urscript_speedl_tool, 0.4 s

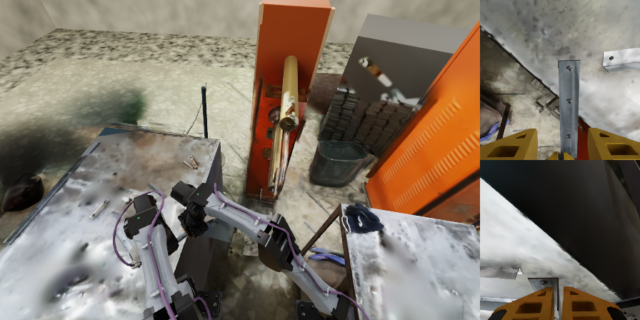R -172 779 313, -33 93 -14, 65 12 -75, 2. L -231 738 258, -5 99 14, -64 -14 76, 26. Camera 852, 1 76 65, 100 -2 0

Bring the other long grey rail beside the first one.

speedl(in_tool([0.000, 0.000, 0.000, 0.00, 0.00, 0.00]), a=5) # right
rq_move(255) # right
speedl(in_tool([0.003, 0.004, 0.046, 0.03, -0.04, 0.00]), a=5) # left
rq_move(181) # left
